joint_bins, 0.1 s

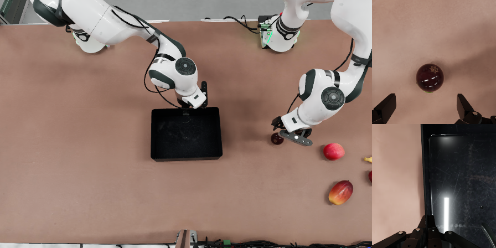R joints 25 43 31 -94 -30 130 -22, 431 7 75, 4 -1 -100, 100 3 4, 5. L joints -5 16 -4 -126 2 143 14, 550 449 103, 0 0 -100, -40 -92 1, 89. Camera 846 30 1064, -33 -2 -94, -1 100 -2

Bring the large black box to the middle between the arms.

128 128 128 128 128 128 128 0 128 128 128 128 128 128 128 254
